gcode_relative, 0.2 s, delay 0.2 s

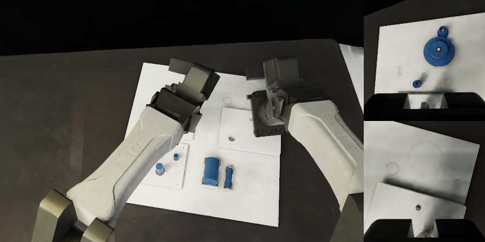R 435 -231 33, 37 2 -93, 5 -100 0, 3. L 471 -22 44, 55 3 -84, -23 -95 -19, 9. Camera 154 -14 735, 42 -4 -91, -7 -100 1

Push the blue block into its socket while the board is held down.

T1 G91 G1 X0.0 Y-0.4 Z0.6 A0.0 B0.0 C0.0 S4.0
T2 G91 G1 X1.0 Y0.7 Z-0.4 A0.0 B0.0 C0.0 S0.0
